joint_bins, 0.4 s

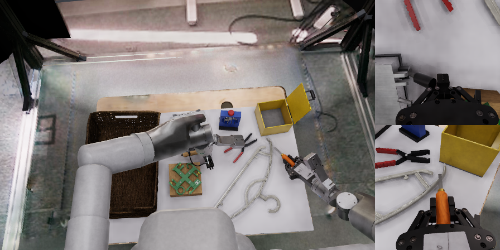R joints 23 80 -85 -85 64 -37 9, 371 -377 58, 78 45 -44, 53 -85 6, 18. L joints -80 -1 114 -67 -69 52 -21, 399 -92 48, 1 -18 -98, -99 -13 1, 0. Camera 14 -5 1238, 41 -1 -91, -7 -100 -2

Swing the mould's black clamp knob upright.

140 136 133 78 81 181 77 0 122 127 129 133 130 127 117 0
